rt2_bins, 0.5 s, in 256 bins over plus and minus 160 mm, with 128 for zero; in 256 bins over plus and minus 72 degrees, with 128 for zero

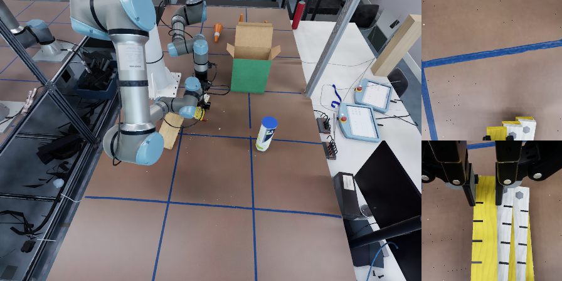R 292 -208 9, 5 33 -94, 99 -15 0, 61. L 290 -107 49, -1 -9 -100, 99 -16 0, 21. Camera 421 -1128 995, -4 57 -82, 100 7 0

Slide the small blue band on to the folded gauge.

0 120 128 131 128 128 127 169 128 128 128 128 128 128 255
